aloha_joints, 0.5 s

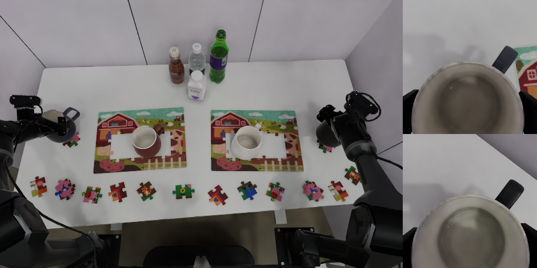R joints -12 87 -56 -34 40 58, 338 -448 116, 37 -41 -83, -74 -67 0, 86. L joints 32 90 -61 -32 40 53, 369 440 115, 56 -5 -83, -7 -100 1, 87. Camera 11 -3 848, 39 -2 -92, -3 -100 1
[0.554, 1.563, -1.070, -0.559, 0.700, 0.926, 0.87, -0.211, 1.515, -0.970, -0.590, 0.701, 1.006, 0.86]

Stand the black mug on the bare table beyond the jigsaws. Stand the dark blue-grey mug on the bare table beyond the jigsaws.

[0.380, 1.943, -1.621, -0.310, 0.768, 0.495, 0.72, -0.203, 1.918, -1.527, -0.378, 0.764, 0.616, 0.72]
